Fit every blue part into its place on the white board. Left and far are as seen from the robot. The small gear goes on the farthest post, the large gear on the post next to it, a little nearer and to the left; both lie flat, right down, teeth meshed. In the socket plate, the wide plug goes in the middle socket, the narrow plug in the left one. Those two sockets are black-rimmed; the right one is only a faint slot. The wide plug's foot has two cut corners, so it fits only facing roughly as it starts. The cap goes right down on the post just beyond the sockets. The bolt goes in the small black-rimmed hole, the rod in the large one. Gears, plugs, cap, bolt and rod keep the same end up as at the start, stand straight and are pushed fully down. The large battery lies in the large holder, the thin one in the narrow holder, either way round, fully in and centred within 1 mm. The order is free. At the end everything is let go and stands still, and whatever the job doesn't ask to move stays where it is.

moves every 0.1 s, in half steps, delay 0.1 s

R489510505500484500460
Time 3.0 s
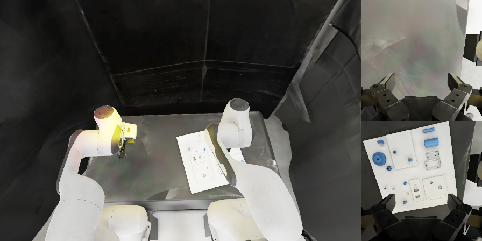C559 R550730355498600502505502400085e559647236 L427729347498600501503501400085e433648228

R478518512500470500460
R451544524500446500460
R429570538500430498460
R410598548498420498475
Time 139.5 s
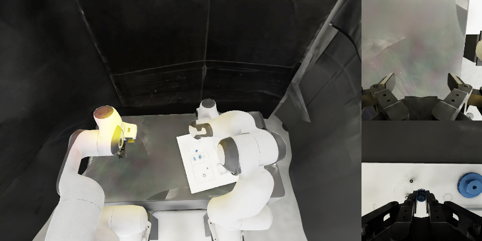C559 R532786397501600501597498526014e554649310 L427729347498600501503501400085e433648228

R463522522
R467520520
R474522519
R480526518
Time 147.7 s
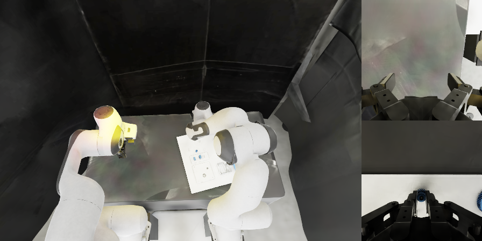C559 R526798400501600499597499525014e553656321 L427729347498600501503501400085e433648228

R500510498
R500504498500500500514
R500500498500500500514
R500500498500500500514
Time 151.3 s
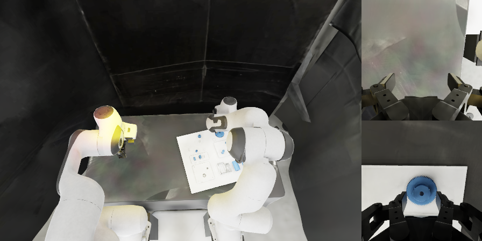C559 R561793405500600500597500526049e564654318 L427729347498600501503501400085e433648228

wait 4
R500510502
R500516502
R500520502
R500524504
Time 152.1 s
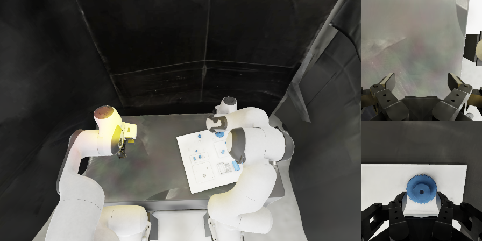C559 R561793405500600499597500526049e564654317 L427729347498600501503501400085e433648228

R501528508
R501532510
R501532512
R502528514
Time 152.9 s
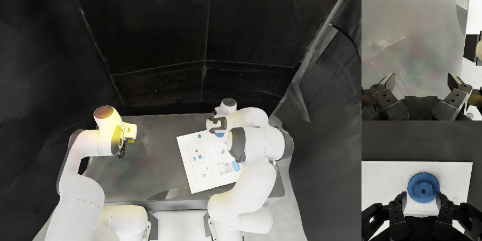C559 R561796403500600498597501526049e564655319 L427729347498600501503501400085e433648228

R504516515
R503514512
R501508510
R501502508
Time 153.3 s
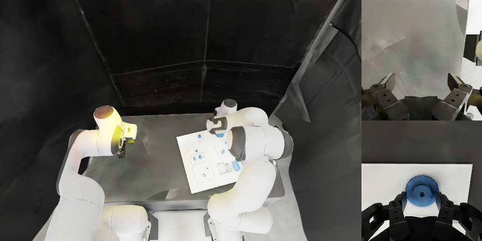C559 R562798405499600499597501525049e565656320 L427729347498600501503501400085e433648228

R499498506
R500496502
R500496500
R500498496
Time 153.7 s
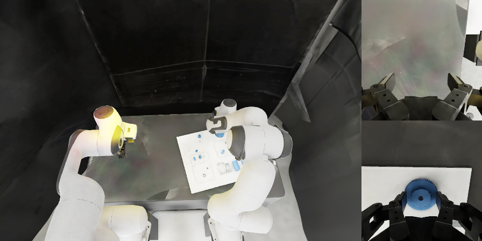C559 R562798406500600500596500526049e565656321 L427729347498600501503501400085e433648228

R500498496
R500498496
R500498496
R500498496
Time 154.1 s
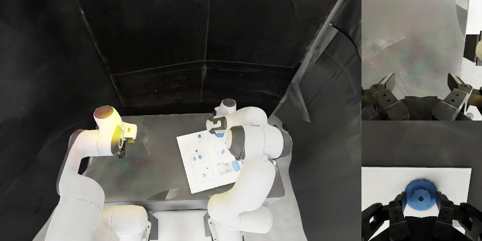C559 R562798406500600500597500526049e565656321 L427729347498600501503501400085e433648228

R500498496
R500498496
R500498496
R500498496
R500498496
R500498496
R500498498
hold
R500498498500500500460
R500498500500500500460
R500498500500500500460
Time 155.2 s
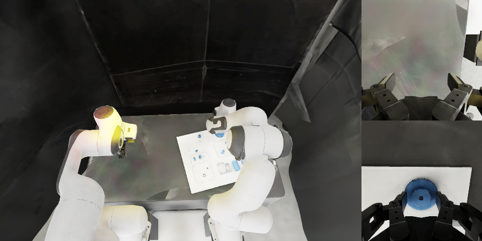C559 R562798405500600499597500526033e565656321 L427729347498600501503501400085e433648228

R500498500500500500467
R500488500500500500469
R500476500500500500469
R496460500500500500469
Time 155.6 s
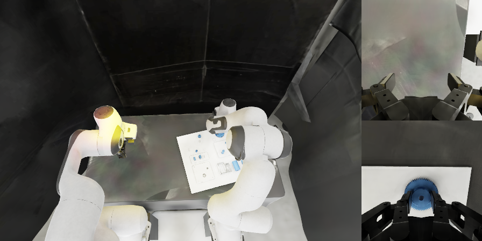C559 R562798405500600499597500526031e565656320 L427729347498600501503501400085e433648228

R492446497
R465446486
R437450474500502502490
R423462467
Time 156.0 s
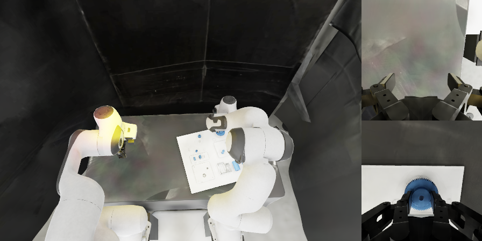C559 R560790405502600499597498526031e563653316 L427729347498600501503501400085e433648228

R410476457
R407488453
R405494450499504506490
R428496461499504506490
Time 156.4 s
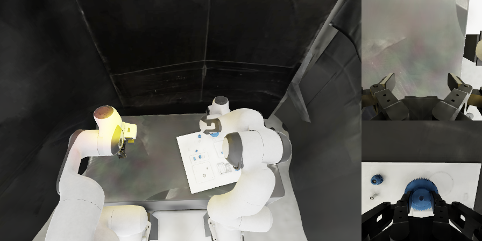C559 R549788401503600499597498526031e559650312 L427729347498600501503501400085e433648228

R428498465501504506490
R427498467503504506490
R425498467503504506490
R433498472503504506490
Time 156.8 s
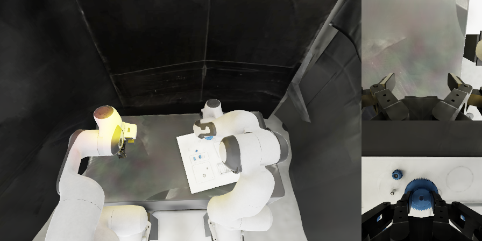C559 R538788395503600498597498525031e556649310 L427729347498600501503501400085e433648228

R441500475503504506490
R450502482503504506490
R457506485503504506490
R461506487503504506490
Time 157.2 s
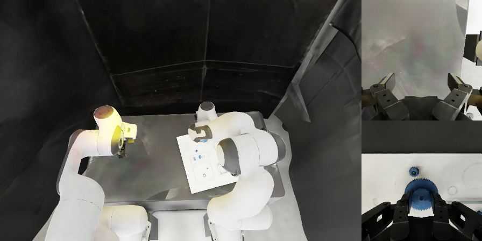C559 R531789392503600498597498525031e554648309 L427729347498600501503501400085e433648228

R465506488503502506490
R471506491503502506490
R476510495503502506490
R482514498503502506490
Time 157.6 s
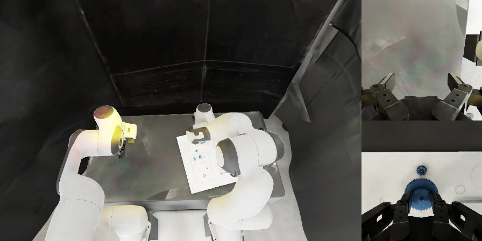C559 R528789390502600498597498524031e553648309 L427729347498600501503501400085e433648228

R486518500503502504490
R486518500
R488516503
R487516505
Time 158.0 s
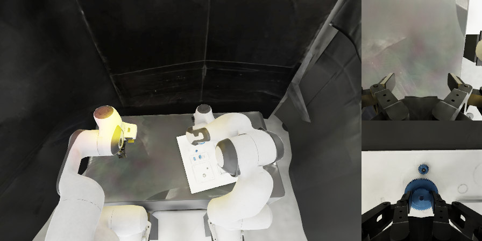C559 R528790389502600498597498524031e553648309 L427729347498600501503501400085e433648228

R489514507
R491514507
R491514507
R491514505
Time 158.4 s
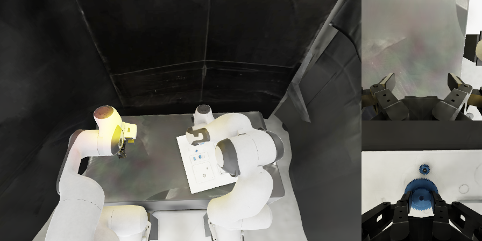C559 R527791389502600499597499523031e553648310 L427729347498600501503501400085e433648228

R494510503
R496506503
hold
R500496504
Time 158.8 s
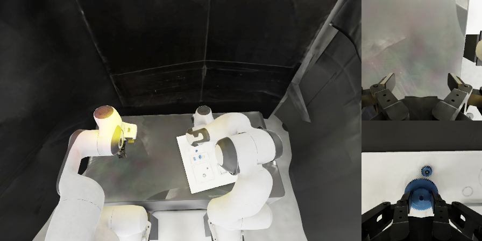C559 R526792389500600499597500523031e553649311 L427729347498600501503501400085e433648228

R500496504
R500496504
R500496504
R500496502
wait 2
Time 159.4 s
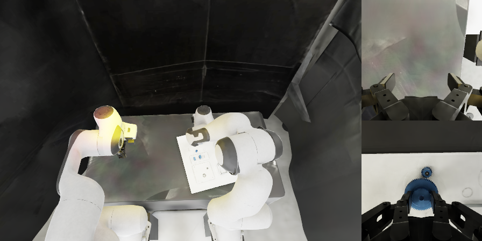C559 R526792390500600500597500523031e553649311 L427729347498600501503501400085e433648228

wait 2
R502504496
R502510496
R502512496498502500490
R502512496
R502510496
R502510496
R502508498
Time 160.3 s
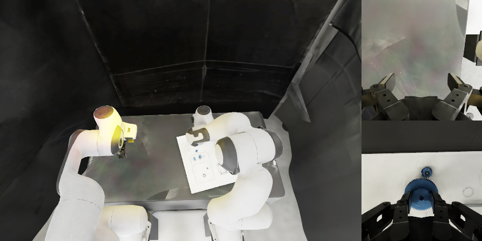C559 R526793390500600499597500523031e553649311 L427729347498600501503501400085e433648228

R502506498
R502504500
hold
hold
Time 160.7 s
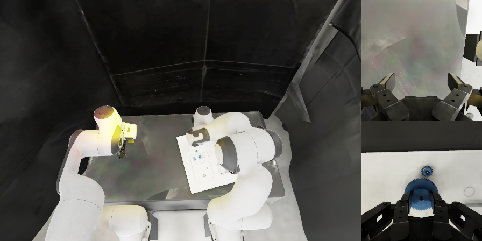C559 R526793389500600499597500523031e553650312 L427729347498600501503501400085e433648228

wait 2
R500500504
R499500506
R499500508
R499500506
R498500504
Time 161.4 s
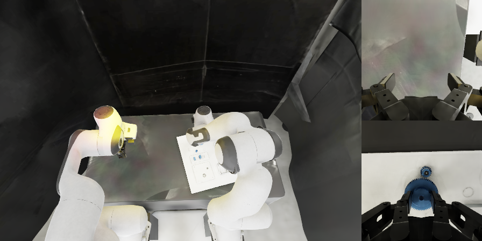C559 R527793390501600499597500522031e553650312 L427729347498600501503501400085e433648228

R498500504
hold
hold
hold
R500502502
R498502500
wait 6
R500504500
R500506498
R500506498
R500506498
R500506498
R500506498
R500506498
R500506498
R500506498
R500506498
R500508498
R500512498
R500514498
R500516498
